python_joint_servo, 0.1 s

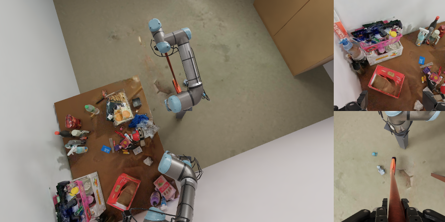R joints 24 -103 76 -64 -102 -6, 215 -601 1279, -17 -10 -98, 85 49 -20, 26. L joints -24 -91 -29 -138 65 -116, 370 529 1496, 46 0 -89, 1 -100 0, 87. Camera 162 122 2456, 1 -19 -98, -100 -5 0
right.servo_j([0.414, -1.801, 1.332, -1.125, -1.777, -0.103])
right.gripper.move(0.026)
left.servo_j([-0.412, -1.587, -0.512, -2.405, 1.128, -2.032])
left.gripper.move(0.087)

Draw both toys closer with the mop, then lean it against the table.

right.servo_j([0.703, -1.627, 1.312, -1.196, -1.803, 0.254])
right.gripper.move(0.000)
left.gripper.move(0.088)
